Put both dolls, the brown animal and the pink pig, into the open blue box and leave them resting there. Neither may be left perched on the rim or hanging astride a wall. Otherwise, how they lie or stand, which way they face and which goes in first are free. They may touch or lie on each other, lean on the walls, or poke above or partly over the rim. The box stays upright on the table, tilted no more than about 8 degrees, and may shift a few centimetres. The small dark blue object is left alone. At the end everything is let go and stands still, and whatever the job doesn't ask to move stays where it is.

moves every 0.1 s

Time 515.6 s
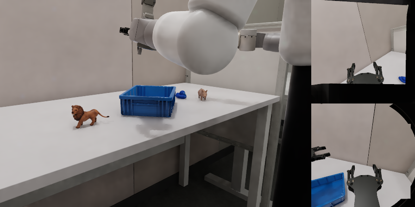C513 R529491509414498551551489585073e652496429 L480486478476491597595520525073e518496335

R507508500495503499500 L495506487495503501500
R514515499491506498500 L489512475490505503500
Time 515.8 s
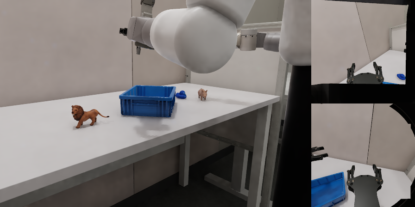C513 R530493509416501554553492584073e653496428 L479488475479496598595522521073e516495333

R516516498490507498500 L485511471489505504500
R516516498490507498500 L488511472489505503500
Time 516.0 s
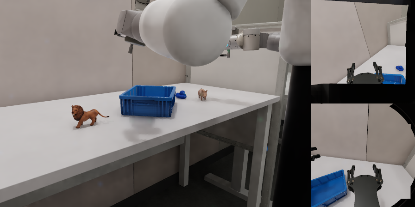C513 R533496509418507558557497582073e654497425 L477491469483503599595526515073e512492327

R516516498489507498500 L487513470489505503500
R515516498490507499500 L487513471490505503500
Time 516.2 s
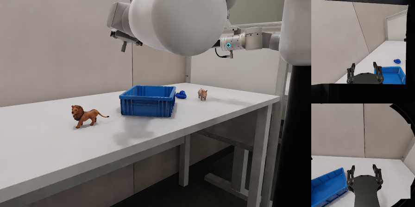C513 R537500509422512561562503579073e654497421 L474494463487511599595529510073e509489321

R515515499490507499500 L486513471489505503500
R515517499489507498500 L486514470488506503500
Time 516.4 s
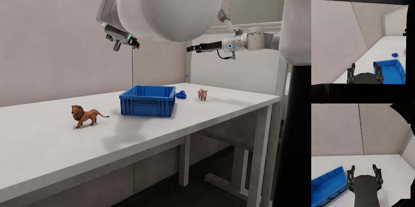C513 R540503509425518564565508575073e654497418 L472497458491518598595531503073e506485317

R513514499490507498500 L486513472489505504500
R512513499490507498500 L486514472489505504500
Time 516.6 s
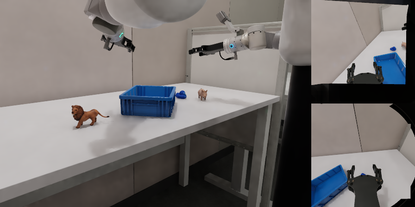C513 R542506509428524566569512571073e653498416 L469499452494526596594534496073e503481313

R512513499490507499500 L487516470488506503500
R512512499491507499500 L486515471489505503500
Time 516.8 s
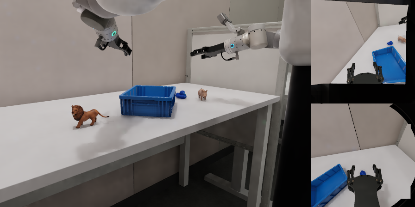C513 R545509508432529567573516567073e652498413 L467502446498533594593535489073e500477309

R511513499490507498500 L485516472489505503500
R511513499489507498500 L486518471488506503500
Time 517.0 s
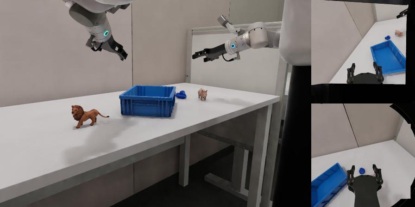C513 R547512508436536568576519562073e650499411 L465506440502541591592536482073e498473307

R509510500490507499500 L486515474489505503500
R509511500489508498500 L486516475488505504500
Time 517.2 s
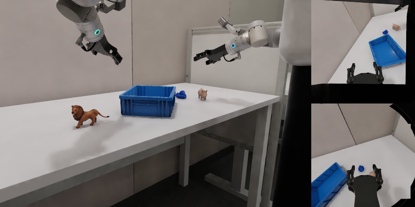C513 R549515508440542568580523556073e648499409 L462509435504548587590536476073e496470306

R510513500487509498500e487502497 L486518473486507504500
R506506501491506500500e495501503 L489512480490505503500
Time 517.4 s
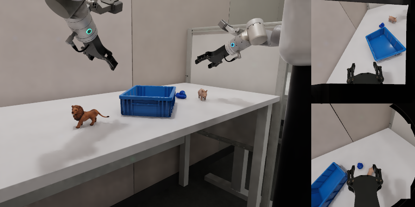C513 R551518508445549568583527549073e645500408 L460513430507556582588536468073e494466305

R506506501492506498500 L489512482490505503500
R509511501488509497500 L490518478486507504500
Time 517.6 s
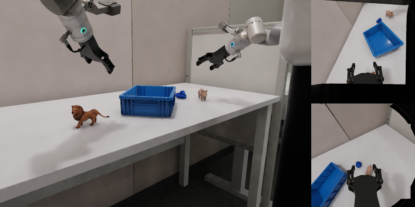C513 R553521508449555567586528543073e642500408 L458516426509563577585535461073e493465306

R507511500485511498500 L486518477484508505500
R507511501485511498500e475502504 L488516479484508504500
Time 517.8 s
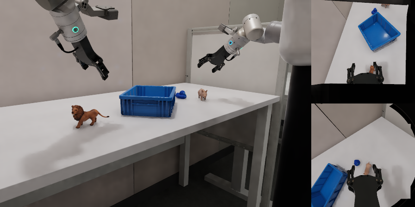C513 R555523507456563564590531532073e636501406 L456520421512572568582532452073e491463308

R505511501485510498500e477501509 L489514482484508504500
R506510503488508497500 L490512486485507504500
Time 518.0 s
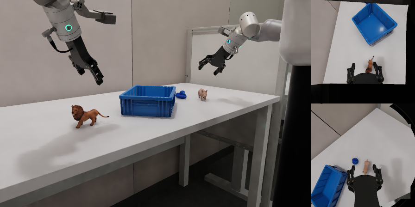C513 R556526507461570560592531523073e631501408 L454523417513580558578528444073e489462310

R502505501492506499500 L494507494491505503500
R501505500492506499500 L496506496492504502500
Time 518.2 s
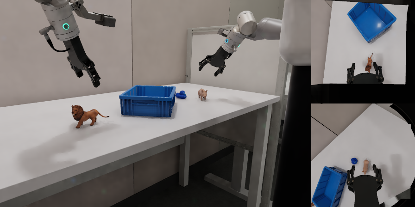C513 R557527508465574557593531517073e627501408 L453525415513584552575526439073e487462313

R502507500491506499500e488499511 L497508493490505502500
R501505501491506499500e494500515 L497507495491505502500e492492511
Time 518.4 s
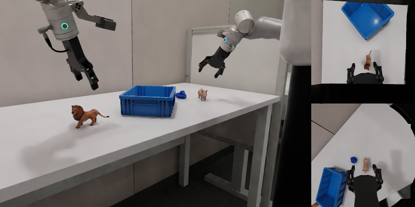C513 R557529507468578553594532510073e624500409 L453527414514588546572522435073e486461315

R504504503495504498500 L497504497495503502500e493490507
R500502502495503499500 L496504496494503502500
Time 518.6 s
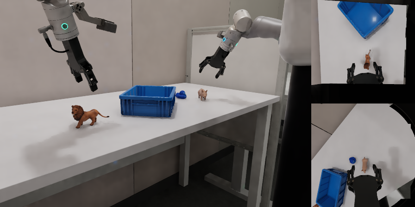C513 R558529508470580551595531507073e622500411 L452528413514590541571521432073e485460317

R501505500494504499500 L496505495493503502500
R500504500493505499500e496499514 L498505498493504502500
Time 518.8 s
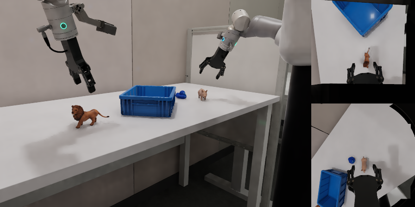C513 R558530507472583548595531502073e620500413 L451529412513592536569518429073e484459319

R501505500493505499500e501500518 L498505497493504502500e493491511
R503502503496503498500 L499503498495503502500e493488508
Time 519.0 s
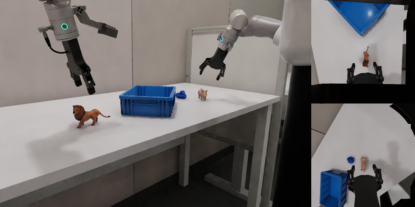C513 R559531507474585545595530498073e620500415 L452530411513594532566516427073e483458321

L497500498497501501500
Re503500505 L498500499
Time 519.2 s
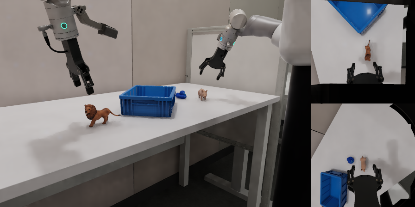C513 R559531507475586545595530497073e620499416 L451530411513595530566515426073e482457322

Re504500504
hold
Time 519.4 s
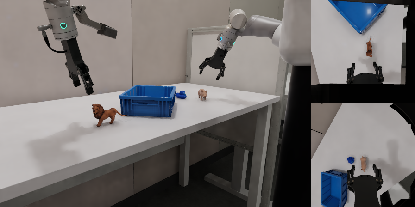C513 R559531508475586545595530497073e621500417 L451530411513595530566515426073e482457322

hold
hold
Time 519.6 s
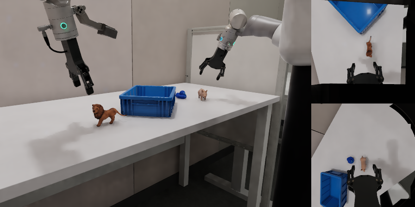C513 R559531508475586545596529497073e621500417 L451530411513595530566515426073e482457322

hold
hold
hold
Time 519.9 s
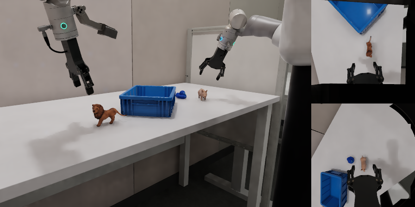C513 R559531507475586544595530497073e621500417 L451530411513595530566514426073e482457322

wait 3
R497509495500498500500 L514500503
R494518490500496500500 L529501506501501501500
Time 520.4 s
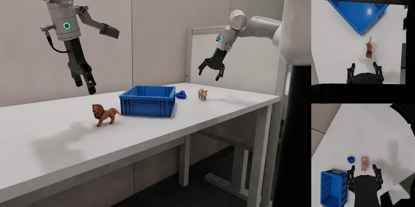C513 R557533506473586544595530499073e622500417 L454530412512594531566515427073e483457321

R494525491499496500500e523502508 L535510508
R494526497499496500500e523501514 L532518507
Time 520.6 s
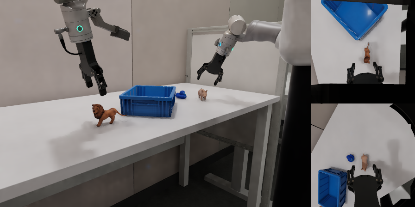C513 R556538505472586543595531501073e626500418 L460532414512594531566516427073e483457320

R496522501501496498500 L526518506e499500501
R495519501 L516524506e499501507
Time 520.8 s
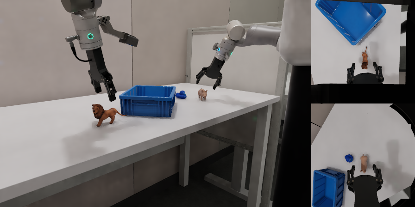C513 R555542505472586543595530503073e628500420 L465537415512594531566516426073e483458320

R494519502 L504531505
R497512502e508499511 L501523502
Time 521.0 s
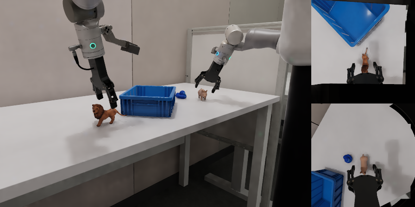C513 R554546505472586542595530503073e629500421 L466542416512594531565516426073e483460322

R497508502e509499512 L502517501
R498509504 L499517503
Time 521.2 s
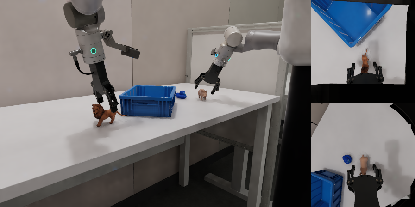C513 R554547506472586542596529503073e631500424 L466545417512594531566516426073e484461323

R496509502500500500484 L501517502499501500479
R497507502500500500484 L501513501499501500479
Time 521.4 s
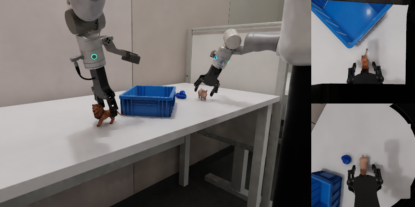C513 R553549506472586542596529503063e631500424 L466548417512594531565515426060e484462325

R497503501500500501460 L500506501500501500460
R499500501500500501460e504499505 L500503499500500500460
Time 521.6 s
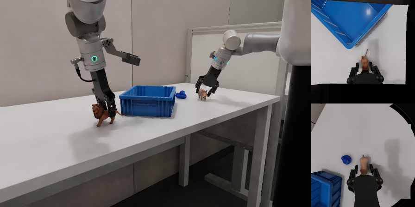C513 R553550506472586542595530503039e631500425 L466549418513594531565515426034e484463325

R500499501500500500460e504499505 L500501499500500500460
R500499501501500499472 L500500499500500500476
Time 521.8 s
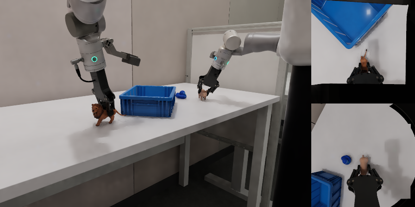C513 R553550506472586542595530503030e632499425 L466549418513594531565515426023e484463325

R499499500501500500472 L500500499500500500478
R499499500500500500472 L500500499500500500479
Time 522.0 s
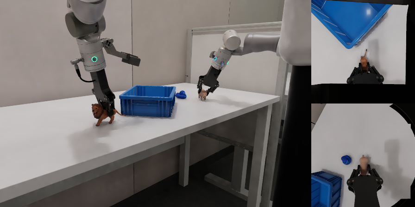C513 R553550506472586542596529503030e632499425 L466549418513594531565515426022e484463325

L500500499500500500479
R497484499500497500490 L500488499
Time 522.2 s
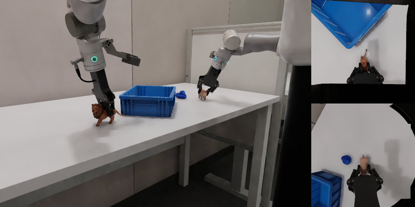C513 R553550506472587542596529504030e632499426 L466549417513594530565515426022e484462325

R495468498500495501490 L500475500
R483456494501490502490 L498461502501497500490
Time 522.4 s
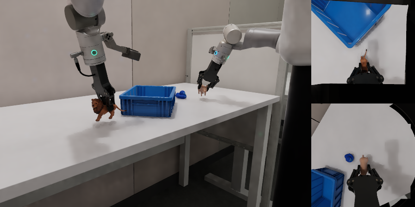C513 R551543505470587540595529509030e631499426 L466543417513595530566514426022e484460323

R474455488501485501490 L498455503501494500490
R468455484501482501490 L499453502501494501490
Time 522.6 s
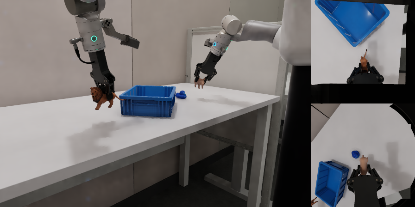C513 R546535502466587536594529520030e629498429 L466535417511595531569514429022e483457322

R467455483501482501490e503488539 L500452502501494501490e493477493
R480471491501490501490e511490534 L499470502501497501490e495483496
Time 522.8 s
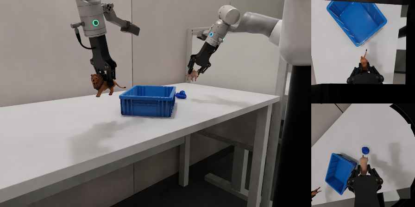C513 R539527498459586531590532529030e630496437 L466526417510594532572515432022e482454320

R502490506504497497490e502497509 L497489502
Re491505486
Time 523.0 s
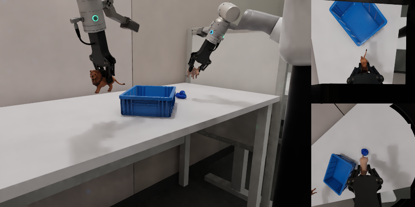C513 R540525499460586532590530531030e633494441 L466525417510594532572515432022e481453320

Re489506484
Re489506484
Re489506484
L510499511
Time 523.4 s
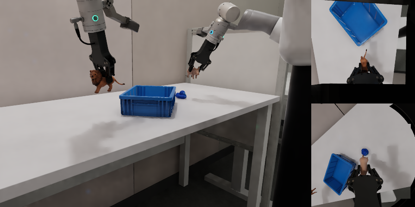C513 R539526498460586532590530531030e633494441 L466525418509594532572516433022e481453321

L521498522
R500499502e499501499 L527497529
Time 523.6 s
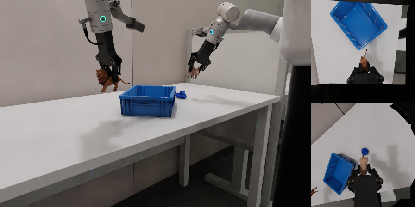C513 R539526498460586532590530532030e633494442 L471525422509594532572516433022e481454324

Re498501497 L526497528
L526497528
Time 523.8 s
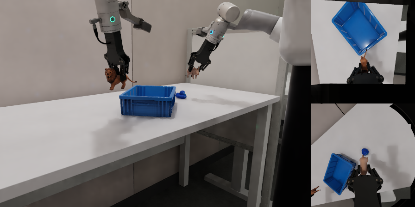C513 R539525498460586532590530532030e633494442 L476524428509594532572516433022e481456329

L527497528e497500526
L519498520e496496519
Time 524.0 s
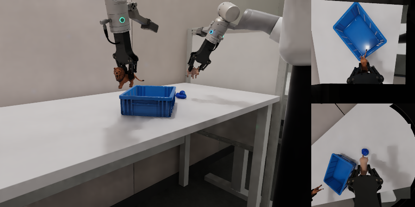C513 R539525498460586532590530531030e633494442 L481524433509594532572516432022e480456333

L517498519
L521499523
